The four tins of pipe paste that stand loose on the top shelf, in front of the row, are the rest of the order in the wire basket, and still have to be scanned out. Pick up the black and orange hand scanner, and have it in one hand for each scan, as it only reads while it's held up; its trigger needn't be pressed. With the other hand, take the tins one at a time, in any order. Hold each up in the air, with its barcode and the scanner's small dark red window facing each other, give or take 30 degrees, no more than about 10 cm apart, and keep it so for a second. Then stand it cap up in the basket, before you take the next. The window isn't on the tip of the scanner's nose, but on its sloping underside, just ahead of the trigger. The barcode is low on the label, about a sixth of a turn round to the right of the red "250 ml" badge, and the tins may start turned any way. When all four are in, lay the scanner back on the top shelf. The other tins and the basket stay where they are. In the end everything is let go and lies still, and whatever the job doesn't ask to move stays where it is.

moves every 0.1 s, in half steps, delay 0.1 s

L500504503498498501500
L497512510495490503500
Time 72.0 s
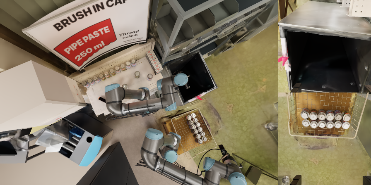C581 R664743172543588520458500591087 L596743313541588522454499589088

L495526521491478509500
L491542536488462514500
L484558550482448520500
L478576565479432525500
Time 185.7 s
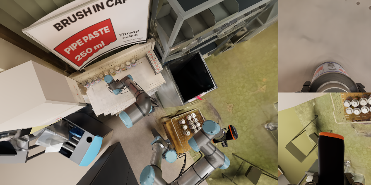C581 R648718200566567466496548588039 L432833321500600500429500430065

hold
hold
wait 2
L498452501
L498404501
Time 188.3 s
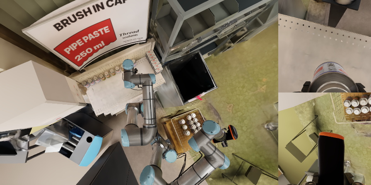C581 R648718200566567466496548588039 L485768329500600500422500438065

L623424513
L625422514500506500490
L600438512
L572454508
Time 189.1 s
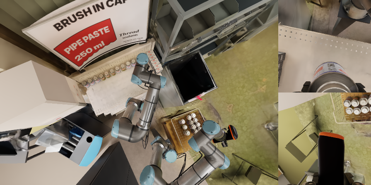C581 R648718200566567466496548588039 L507754331500600501419501441065

hold
hold
L507502503
L527502507499498496490
L562500515497498490490
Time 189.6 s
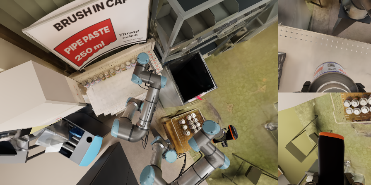C581 R648718200566567466496548588039 L508754331500600500419500441065

L605498523496496483490
L652494527493494476490
L697490524490494468490
L740486513484492464490
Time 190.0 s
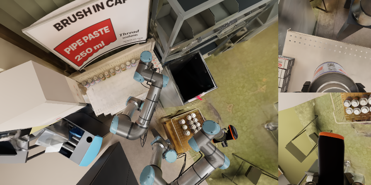C581 R648718200566567466496548588039 L519754334506600499420504439065

L778480494478492462490
L722482487481494470490
L743478462474494470490
L762472434465496468490
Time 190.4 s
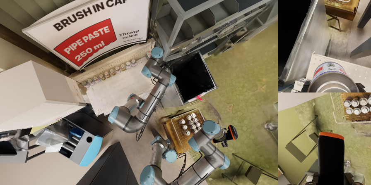C581 R648718200566567466496548588039 L548752335521597492424511436065

L711476438473496475490
L738468407463498475490
L754462371455500478490
L704468389461500483490
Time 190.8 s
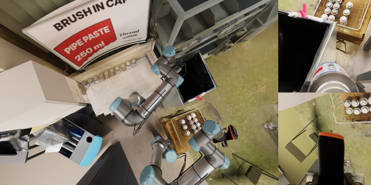C581 R648718200566567466496548588039 L576749327532593480426511434065

L720460351452502485490
L723452314446504489490
L676460343455504492490
L680452308447506498490
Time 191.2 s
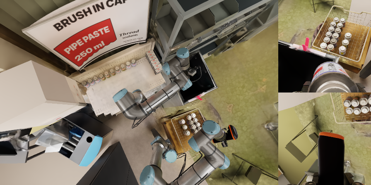C581 R648718200566567466496548588039 L607744307538583460426501433065

L671446278443510503490
L633456317455508505490
L627450289450512509490
L613448272447514515490
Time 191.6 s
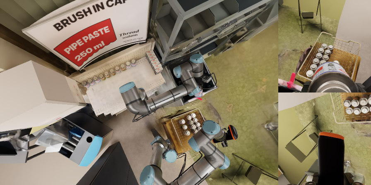C581 R648718200566567466496548588039 L624739287536575444424488436065

L584458318458512513490
L572454301457514519490
L558452299458516520490
L548452294457518523490
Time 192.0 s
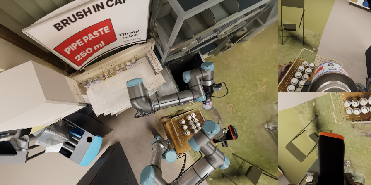C581 R648718200566567466496548588039 L636733262528564429422472444065

L537454304463518524490
L524460333468516520490
L514470375477514516490
L506480419485508510490
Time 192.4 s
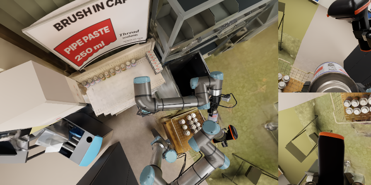C581 R648718200566567466496548588039 L641728239517554418422456455065

L502488454492506506490
L501492477495502503490
L500494490
L500496497
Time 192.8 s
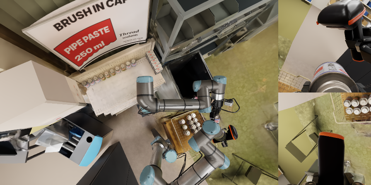C581 R648718200566567466496548588039 L641727232512551415423451460065

hold
hold
hold
hold
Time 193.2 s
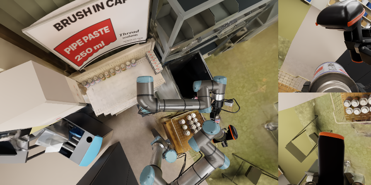C581 R648718200566567466496548588039 L641726231512550415423451460065

hold
hold
hold
hold
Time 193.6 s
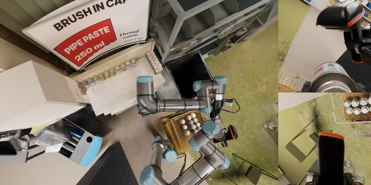C581 R648718200566567466496548588039 L642726231512550414423451460065

hold
hold
hold
hold
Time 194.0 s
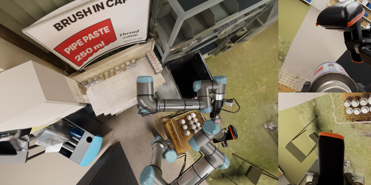C581 R648718200566567466496548588039 L642726231512550414423451460065

L507508495
L525530487506504501490
L556566472511506505490
L591614452519510509490
L625664428527512510490
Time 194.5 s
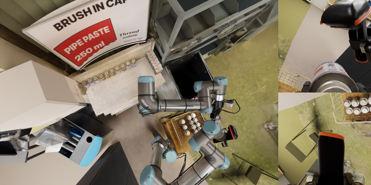C581 R648718200566567466496548588039 L644730230511552415423451460065

L651718402535516512490
L623682415529514509490
L633722393533516508490
L594668418525512504490
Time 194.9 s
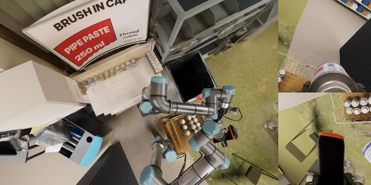C581 R648718200566567466496548588039 L660751221504562422422453458065

L607720392533514506490
L580672416525512504490
L594736384533516506490
L570686409527512503490
